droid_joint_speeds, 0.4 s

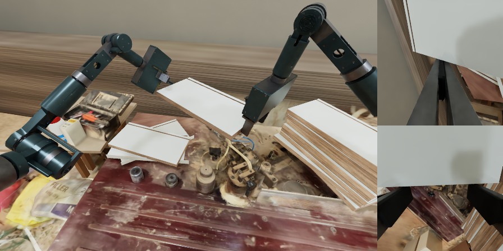R joints -8 70 40 -85 74 117 12, 529 -198 337, 11 10 -99, 69 -72 0, 80. L joints -156 -98 123 -56 -42 71 100, 802 78 336, 46 -56 -69, -48 49 -72, 0. Torso joints 56. Base. Camera 105 -1 684, 77 0 -64, 1 -100 0

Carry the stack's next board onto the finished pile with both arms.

[0.00, 0.00, 0.00, 0.00, 0.00, 0.00, 0.01, 0.00, 0.00, 0.00, 0.00, 0.00, 0.00, 0.00, 0.00, 1.00, 0.000, 0.001, 0.042, 0.071]
